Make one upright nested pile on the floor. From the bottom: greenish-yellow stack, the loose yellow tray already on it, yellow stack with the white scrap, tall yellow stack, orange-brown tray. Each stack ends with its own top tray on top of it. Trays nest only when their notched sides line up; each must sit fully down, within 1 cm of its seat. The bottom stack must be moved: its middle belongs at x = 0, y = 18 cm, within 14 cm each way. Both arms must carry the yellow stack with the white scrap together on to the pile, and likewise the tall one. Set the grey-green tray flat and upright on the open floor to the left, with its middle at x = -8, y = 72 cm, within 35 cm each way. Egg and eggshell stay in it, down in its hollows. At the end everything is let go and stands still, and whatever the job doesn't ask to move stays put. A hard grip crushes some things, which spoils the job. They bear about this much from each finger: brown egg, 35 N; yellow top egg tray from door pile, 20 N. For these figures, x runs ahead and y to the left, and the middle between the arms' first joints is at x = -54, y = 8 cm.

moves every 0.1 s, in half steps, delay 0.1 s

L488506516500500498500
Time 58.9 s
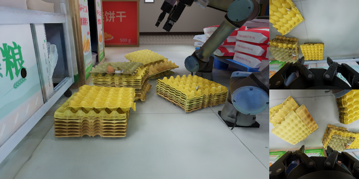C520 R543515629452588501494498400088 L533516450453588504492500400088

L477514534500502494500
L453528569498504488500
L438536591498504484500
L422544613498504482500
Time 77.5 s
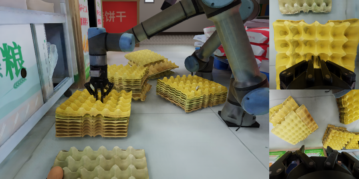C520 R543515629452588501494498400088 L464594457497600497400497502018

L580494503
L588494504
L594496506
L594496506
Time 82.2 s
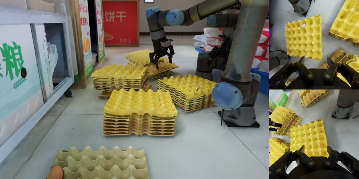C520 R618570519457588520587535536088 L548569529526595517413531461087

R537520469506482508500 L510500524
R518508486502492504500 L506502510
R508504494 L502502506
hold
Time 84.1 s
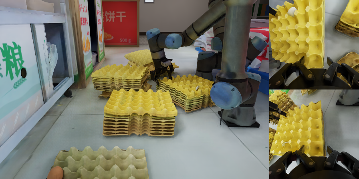C520 R623600515452586518583537543088 L549596532526595518414531460087

R500512500 L500512500
R500506502 L500506498
R500498502500498500460 L502498498500498500460
R500496502500498500460 L502494498500498500460
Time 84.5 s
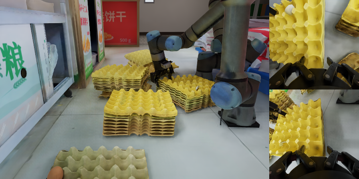C520 R623601515452586518583537543087 L549598532526595518414531460086

R500494500500500500460 L502496500500500500460
R500498500500500500460 L500498500500500498460
R502496500500500500460 L500500500500500500460
R500496496500500500460 L500500500500500500460
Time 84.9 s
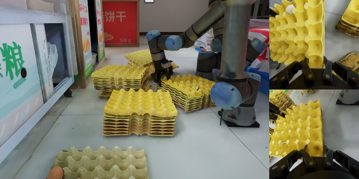C520 R623600515452586518582537543065 L549597532526595518415532459061

R502496498500500500460 L500500500500500500460
R500498496
hold
hold
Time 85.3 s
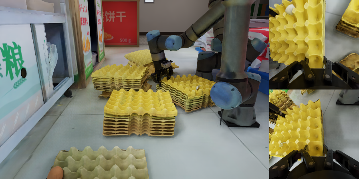C520 R623600515453586518583536543065 L550597532527595518414532459061

hold
R500482500 L500484500
R502466500 L500470500
R504432498 L504436496
R508412494 L506414492
R512390506500486500490 L505388472500486500490
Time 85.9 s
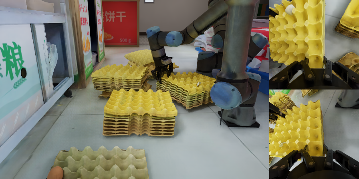C520 R624590515453586518583536543065 L550588532527595518415532459061

R516384522500474500490 L505384454500474500490
R513382534500462502490 L501382436500462502490
R507386534500460502490 L499386430502460502490
R482396526500454502490 L484396410502454502490
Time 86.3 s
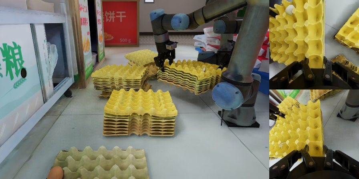C520 R626569520450586509573536558064 L551566522522595523424531443061

R464404519500452502490 L474404396502452500490
R442420509500450502490 L464418383500450500490
R432432505500450502490 L462430381500450500490
R418446503500448502490 L462444377502448502490
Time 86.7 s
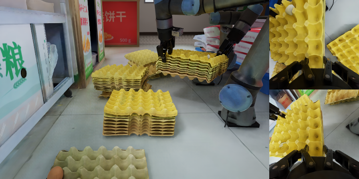C520 R618554522449586493551536578064 L545551501514595529446532422061

R412450504500448502490 L464450379502448502490
R404456500500448502490 L470456381502448502490
R400460498500448502490 L474460382500448500490
R392466494500446502490 L480466384500446502490
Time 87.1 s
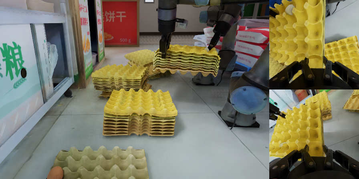C520 R601546523454586477522536591064 L539543479502595532474532409061

R388468492500446502490 L484470388500446500490
R384472488500446502490 L488472394502446502490
R382470484500446502490 L490474400502448500490
R378474478500446502490 L494476406502448502490
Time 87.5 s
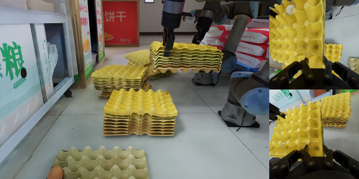C520 R579541521463585463490536593064 L536537459491594532506532406061

R375476472502446500490 L496478410500448502490
R369478466500446502490 L498480414500446502490
R365480460500446500490 L501482418500446502490
R361482454500446502490 L503484424502446502490
